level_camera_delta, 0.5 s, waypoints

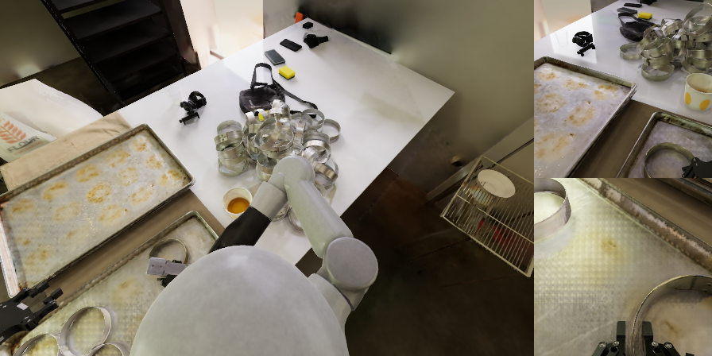R -344 784 103, -86 51 3, 3 0 100, 15. L -501 560 38, 28 50 82, 95 0 -32, 34. Camera 807, 0 85 52, 100 0 0

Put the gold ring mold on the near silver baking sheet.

R502492500500500500501 L499501500500500500501
